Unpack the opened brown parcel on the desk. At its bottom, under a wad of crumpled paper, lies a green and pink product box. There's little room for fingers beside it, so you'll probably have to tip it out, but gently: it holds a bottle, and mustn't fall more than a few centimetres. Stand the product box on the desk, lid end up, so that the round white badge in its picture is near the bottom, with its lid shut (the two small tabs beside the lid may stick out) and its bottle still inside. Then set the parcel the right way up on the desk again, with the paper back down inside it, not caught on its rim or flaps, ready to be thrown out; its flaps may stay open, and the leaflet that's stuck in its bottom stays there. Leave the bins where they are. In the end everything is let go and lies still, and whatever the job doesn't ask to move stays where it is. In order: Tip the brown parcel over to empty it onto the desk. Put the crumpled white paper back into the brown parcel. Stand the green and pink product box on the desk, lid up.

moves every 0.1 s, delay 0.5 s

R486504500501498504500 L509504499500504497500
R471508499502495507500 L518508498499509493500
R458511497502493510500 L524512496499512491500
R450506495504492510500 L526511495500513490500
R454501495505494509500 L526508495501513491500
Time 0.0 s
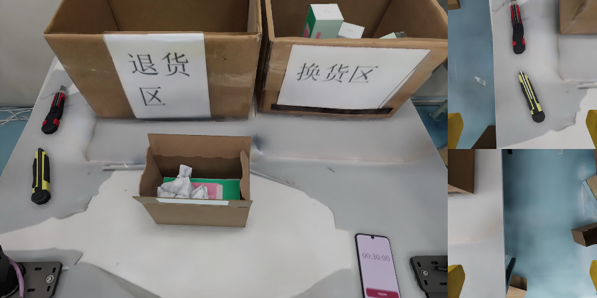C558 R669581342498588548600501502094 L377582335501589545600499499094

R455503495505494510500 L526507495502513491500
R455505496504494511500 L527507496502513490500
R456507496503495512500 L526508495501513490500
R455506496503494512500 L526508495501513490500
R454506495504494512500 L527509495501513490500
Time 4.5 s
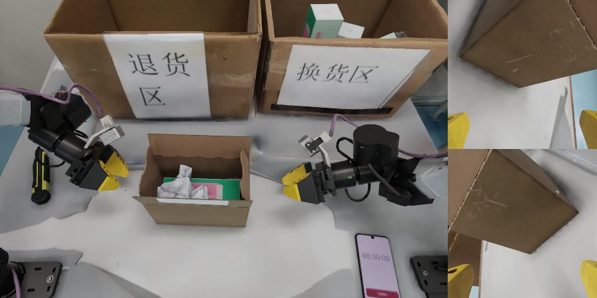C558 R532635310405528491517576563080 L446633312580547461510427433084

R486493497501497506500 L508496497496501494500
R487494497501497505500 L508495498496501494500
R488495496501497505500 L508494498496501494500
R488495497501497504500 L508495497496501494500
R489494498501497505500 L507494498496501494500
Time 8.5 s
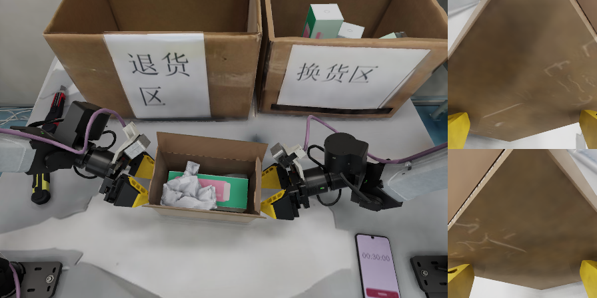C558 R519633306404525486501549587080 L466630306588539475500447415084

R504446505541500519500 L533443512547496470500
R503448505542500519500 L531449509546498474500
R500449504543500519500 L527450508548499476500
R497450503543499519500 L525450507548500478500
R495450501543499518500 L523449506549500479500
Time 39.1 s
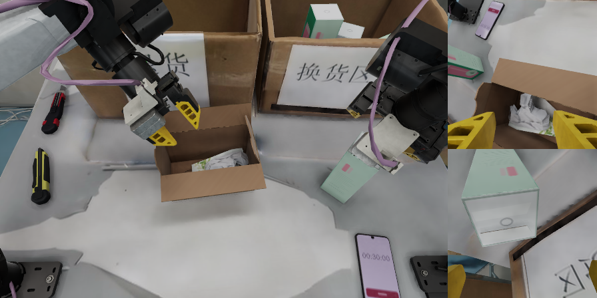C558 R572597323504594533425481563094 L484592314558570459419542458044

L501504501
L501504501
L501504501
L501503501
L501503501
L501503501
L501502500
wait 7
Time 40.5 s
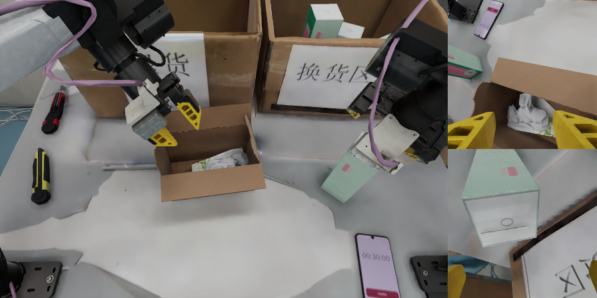C558 R572597323504594533425481563094 L484593314558571459419541458044

hold
hold
hold
hold
hold
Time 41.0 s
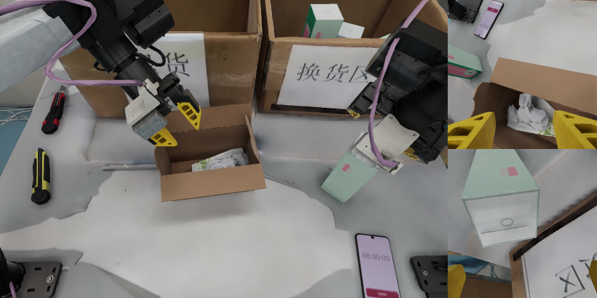C558 R572597323504594533425481563094 L484593314558571459419541458044

hold
hold
hold
hold
hold
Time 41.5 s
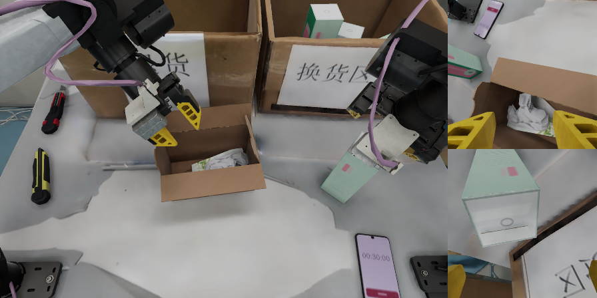C558 R572597323504594533425481563094 L484593314557571459419541458044

done
